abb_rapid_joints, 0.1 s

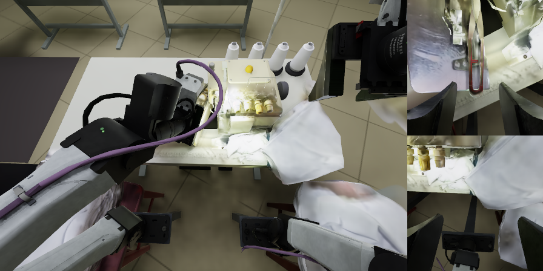R joints -11 85 110 -88 -6 -10, 271 -249 309, 48 2 -88, 2 -100 -1, 87. L joints -30 66 49 -27 -3 -3, 277 57 153, 65 -32 -69, -44 -90 1, 49. Camera 68 -3 554, 41 3 -91, 3 -100 -2
T_ROB_R: MoveAbsJ [-10.6,84.6,110.0,-87.6,-6.3,-10.3], vmax, fine, tool0;
T_ROB_R: g_MoveTo 87.0;
T_ROB_L: MoveAbsJ [-30.2,65.8,49.2,-26.8,-3.0,-3.3], vmax, fine, tool0;
T_ROB_L: g_MoveTo 48.6;

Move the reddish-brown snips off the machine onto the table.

T_ROB_L: MoveAbsJ [-30.2,65.4,49.0,-24.9,-3.9,-3.8], vmax, fine, tool0;
T_ROB_L: g_MoveTo 47.7;
